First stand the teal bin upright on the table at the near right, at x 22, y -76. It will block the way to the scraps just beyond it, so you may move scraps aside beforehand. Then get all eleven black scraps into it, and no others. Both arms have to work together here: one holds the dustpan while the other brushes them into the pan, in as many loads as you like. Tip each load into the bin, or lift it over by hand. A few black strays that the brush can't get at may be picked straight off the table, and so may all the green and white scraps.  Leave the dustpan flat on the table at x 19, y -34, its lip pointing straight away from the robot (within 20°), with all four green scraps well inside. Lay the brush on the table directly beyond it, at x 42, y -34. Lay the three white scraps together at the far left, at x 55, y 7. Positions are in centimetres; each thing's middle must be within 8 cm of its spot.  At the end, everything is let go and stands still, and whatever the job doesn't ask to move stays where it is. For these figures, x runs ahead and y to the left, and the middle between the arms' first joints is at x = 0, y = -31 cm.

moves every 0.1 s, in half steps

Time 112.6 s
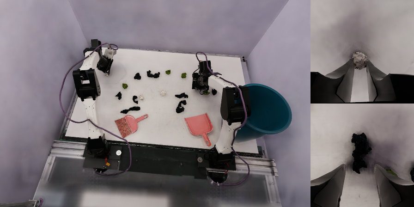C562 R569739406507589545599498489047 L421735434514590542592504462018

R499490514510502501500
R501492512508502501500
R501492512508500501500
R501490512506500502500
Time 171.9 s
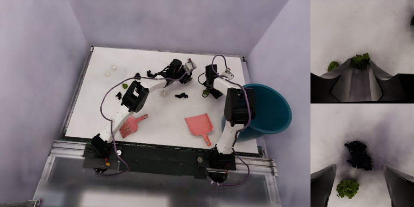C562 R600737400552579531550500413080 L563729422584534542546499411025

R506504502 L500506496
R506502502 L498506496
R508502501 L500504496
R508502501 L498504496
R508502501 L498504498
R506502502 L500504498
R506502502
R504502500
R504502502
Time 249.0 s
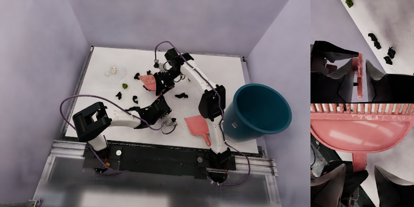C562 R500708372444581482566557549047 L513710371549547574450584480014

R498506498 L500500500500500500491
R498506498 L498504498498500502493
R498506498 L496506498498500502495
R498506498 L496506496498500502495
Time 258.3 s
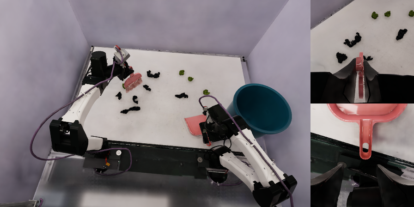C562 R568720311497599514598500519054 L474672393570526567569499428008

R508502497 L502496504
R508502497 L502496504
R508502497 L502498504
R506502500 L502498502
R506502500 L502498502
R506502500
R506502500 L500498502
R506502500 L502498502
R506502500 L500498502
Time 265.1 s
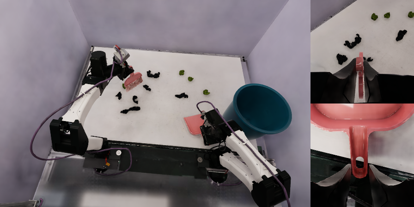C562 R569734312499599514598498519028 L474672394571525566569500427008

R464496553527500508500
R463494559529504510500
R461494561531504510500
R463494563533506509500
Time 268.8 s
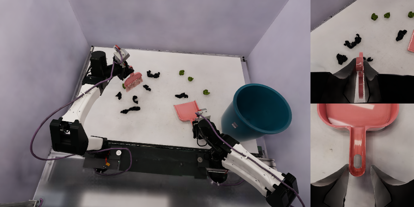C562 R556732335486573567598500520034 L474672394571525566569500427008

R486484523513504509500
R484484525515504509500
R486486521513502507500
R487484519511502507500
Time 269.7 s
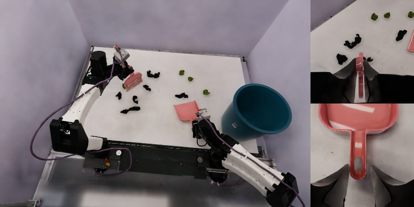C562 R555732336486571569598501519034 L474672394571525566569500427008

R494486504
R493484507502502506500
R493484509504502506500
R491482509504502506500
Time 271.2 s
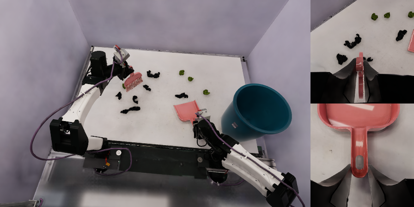C562 R556732335486572568598500519026 L474672394571525566569500427008

R491482511504502506475
R491482511504502506475
R491482511504502506490
R491482509504500506490
R491482509504500506490
R491482511504500506490
R489482509504500506490
R491482509504500506490
R489482509504500506490
R491482509504500506490
R489482509504500506490
R491482509504500506490
R489482509504500506490
R491482511504500506490
R491482509504500506490
R491474509504500506490 L499500510
R491466509504500506490 L497502518
R491444509504500506490 L489504543
R491424509506500506490 L485498565502500502500
R483410515507498507490 L481488586506500502500
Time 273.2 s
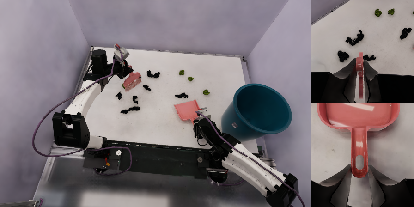C562 R555727335486572567598501520026 L472677400569529567570497429008

R482410520507496507490 L483478594510502501500
R483432517504496504490 L490474573512504501500
R474450524502490502490 L490474575512506501500
R462460531504482500490 L490476577512506501500
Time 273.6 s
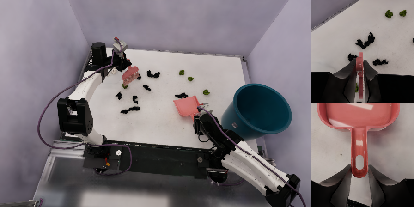C562 R553720337484573567598502521026 L468678412567530568572498430008

R461462533504482502490 L492472571512506501500
R446458549510478505490 L488482573510506501500
R435452559515474509490 L488484575508506501500
R435452559515474509490 L491480567508506501500
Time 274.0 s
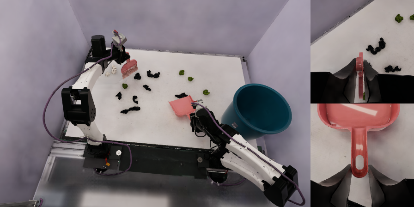C562 R549720339481576562596501529026 L466678425567529569572500430008

R427450566517472511490 L488486571506504502500
R423448570517470511490 L488494569504504502500
R431446566519472513490 L491492561504506502500
R424446572519470513490 L488504555504504500500
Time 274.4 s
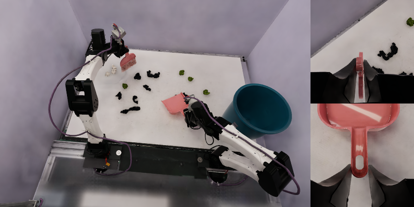C562 R541721345475578558592501539026 L463679437566529570572502431008

R418448575519466511490 L488518547
R410454581515464509490 L492526531504506498500
R408458584513464509490 L496532520506506498500
R414466581513466507490 L502526502506504498500
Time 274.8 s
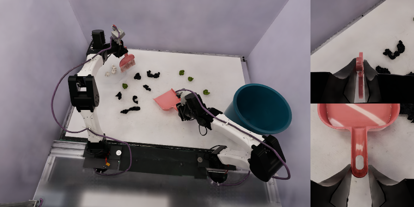C562 R531720353468579552586502550026 L460686441565530569573500431008

R420474577511468507490 L509522491506504498500
R433490564510474505490 L513516487506504498500
R446498552508478505490 L513504487506504498500
R459494539510484505490 L513488491508504497500
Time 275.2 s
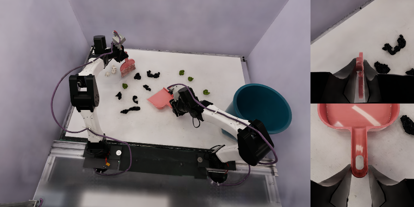C562 R524725358465581546581502559026 L460694439565532569573498432008

R467492533511488507490 L514474495510502497500
R471486532513492507490 L513474493508502497500
R472490530513494507490 L513474493506502498500
R476492526511494507490 L513476491506502498500
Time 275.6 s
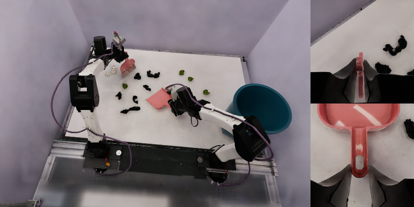C562 R523727360464581546580502560026 L460694440565531569573499431008

R478496522510494505490 L513476489
R482500520508494505490 L513476489
R483502515508494503490 L511476489
R487502515506494504490 L511476489
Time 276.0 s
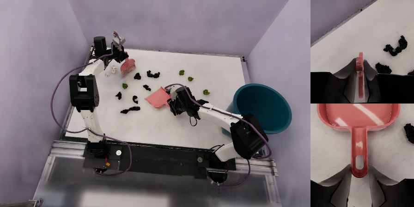C562 R522728361463580547580502560026 L460694440565530569573500431008

R489502509506494502490 L511476489
R491502509504494502490 L511476489
R491502507504494502490 L511476489
R493500507504496502490 L509476491
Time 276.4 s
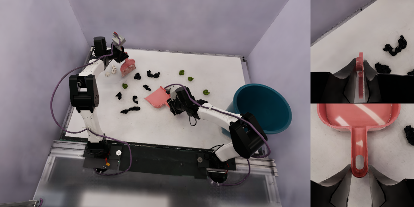C562 R521729362463580547580501560026 L460694439565530569573499432008

R492500505504496502490 L506476494
R492500503504496502490 L506478498
R492500503504496502490 L506482498
R492500505504496502490 L506486498
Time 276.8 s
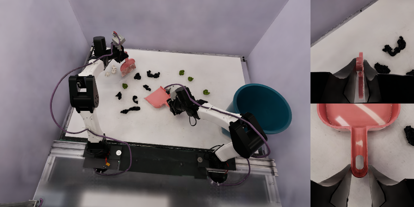C562 R521729362463580547580501560026 L460693439565529570573499432008

R494500504 L506486498
R494500504 L506486498
R494500504 L506486498
R494500504 L506486498
R494500504 L506486498
R494500504 L504488498
R494500504 L504494500
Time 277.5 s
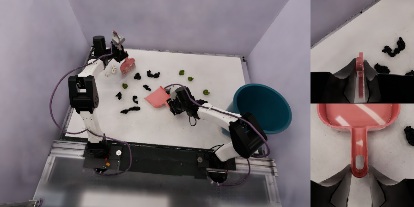C562 R521729362463580548580501561026 L461691439565529570573500432008

R494498504 L504498500
R494498502 L504502500
R496498502 L504502500
R496498502 L504502500
R496498504 L504502500
R496498502 L504502500
R496498502 L504502500
R496498502
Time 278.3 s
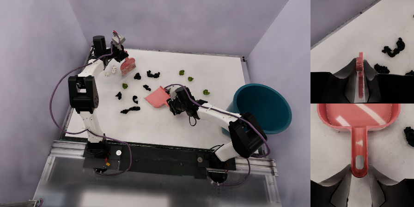C562 R521729362463580548579501561026 L461691438566528570573500432008

R496498502
R496498502
R496498502
R496500502 L504510496496500500500
R496502502 L507518489494502500500
R496504502 L522520474494500500500
R496506502 L533522461
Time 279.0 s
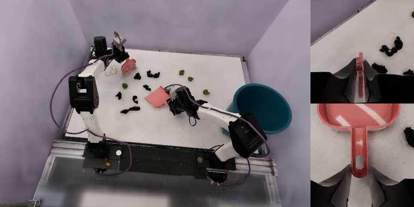C562 R521729362462579548579501561026 L463693436566530568572498431008

R496506502 L548518446
R498506500 L554504446
R498504500 L556502445
R500504500 L554502448504494500500
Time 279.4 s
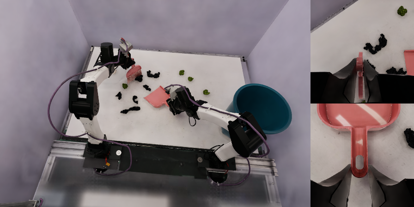C562 R521729363462579548579501561026 L473694425568531566570497429008

R500504498 L550502452504494500500
R500504498 L548502452504492500500
R498504498 L548502454504492502500
R500504498 L548502454504492502500
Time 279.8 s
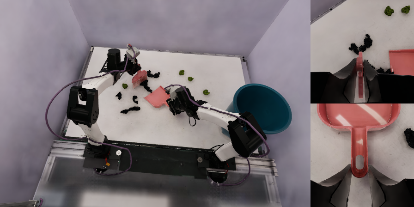C562 R521729363462579549579501561026 L483694415569532565570497428008

L548502454504490502500
L546502454504490500500
L543502458504490500500
L541504463502490500500
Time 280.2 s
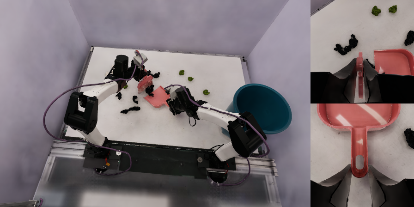C562 R521729363462579549579501561026 L492694405569532565569498428008

L534502471504490500500
L530502474504490500500
L522502480504490500500
L519500484504490500500
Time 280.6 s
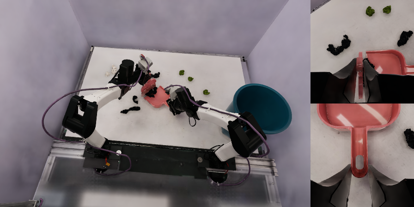C562 R521730363462579549579500561026 L497694399568532567570500429008

L519494484502492496500
L515488487504494496500
L507480493508492495500
L511474489507494493500
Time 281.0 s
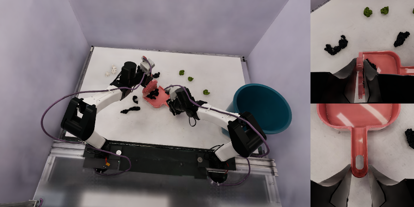C562 R521730363461579548578500562026 L499692397566531568572501430008

L515476487507496493500
L519480484505498492500
L513486491502496496500
L504488500500494498500
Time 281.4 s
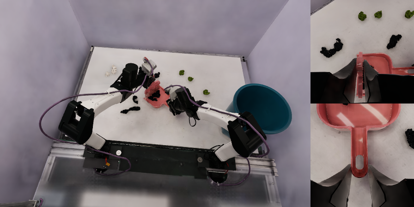C562 R521730363461579548578500562026 L502689393568529567570500429008

R500498500 L491476513496496498500
R500496500 L480460524492498497500
R502480498504500506490 L465446543490500499500
R504466498507500509490 L454440558490500501500
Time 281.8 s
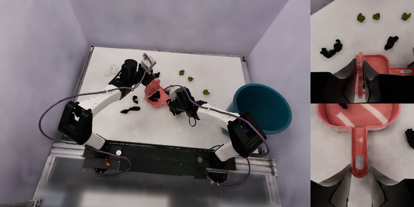C562 R521730362461579548578501562026 L501683395569530566570497429008

R506450494515500515490 L437452567494498504500
R504436494522500522490 L433478566494498506500
R502436502522502522490 L450512548493500509500
R495440512528502526490 L441526535495490510500
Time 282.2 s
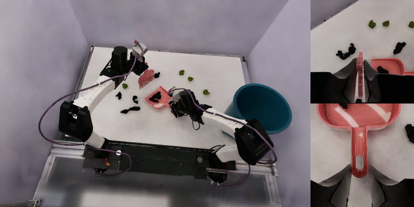C562 R522726359457574551578502563026 L492675403567530568572496431008

R491450517530502528490 L430520524499482510500
R493462515528502526490 L426510522505480510500
R491458517528502528490 L407506514507470507500
R486450525533502531490 L398504502506462506500
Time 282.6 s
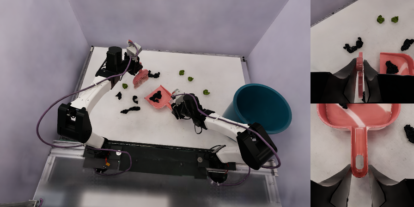C562 R523726358452568556577503563026 L483676403560532573578497437008

R482446528535502531490 L402504498506460504500
R482448526535502531490 L398502498508458503500
R480444528535502531490 L394504499506456502500
R482442530533504531490 L396510500504456502500
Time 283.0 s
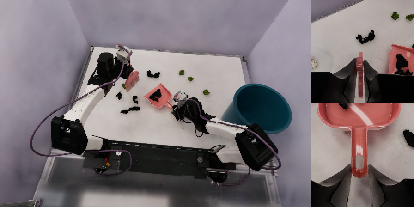C562 R522726359446558561577504564026 L469676399547531582587499450008

R482442530530504530490 L392506501506454502500
R484444529530504528490 L392504499506452502500
R484450525526502526490 L393508497506454502500
R488458523522502522490 L391508497504452502500
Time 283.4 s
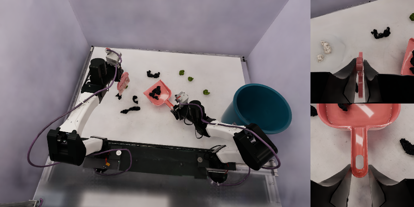C562 R520723361442548566577504564026 L456676396532530590594500467008

R490460521518502519490 L387508495504452502500
R489460519515502517490 L389510495502454502500
R491462519513500513490 L389518489502454502500
R493468519509498509490 L390526485502454502500
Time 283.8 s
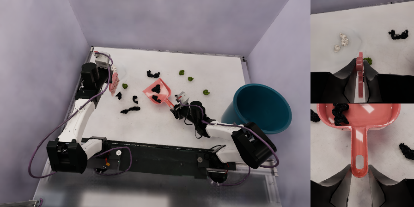C562 R520721362440543567576505565026 L442676394514527595599501486008

R497472516507498507490 L409530487502460502500
R496470524504490502490 L423536486506466502500
R496468530504482496490 L435540487512472501500
R495466541499470488490 L449544490514478501500
